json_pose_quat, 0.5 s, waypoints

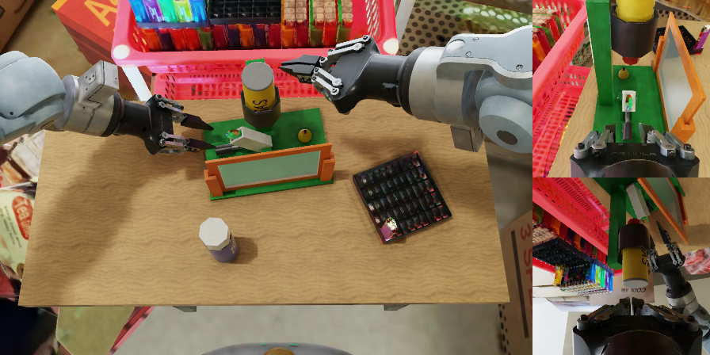R 486 -33 805, 43 75 -50, -87 50 0, 4. L 488 98 595, 10 -70 -71, -99 -14 1, 33. Camera 136 -29 1364, 34 4 -94, -1 -100 -4
{"right": {"position": [0.486, -0.033, 0.805], "rotation": [0.434, -0.433, 0.749, 0.250], "gripper": 0.004}, "left": {"position": [0.488, 0.098, 0.595], "rotation": [0.252, 0.700, -0.604, 0.286], "gripper": 0.033}}

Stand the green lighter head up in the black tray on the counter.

{"right": {"rotation": [0.435, -0.433, 0.749, 0.251]}, "left": {"position": [0.490, 0.069, 0.612], "rotation": [0.224, 0.705, -0.621, 0.260], "gripper": 0.034}}
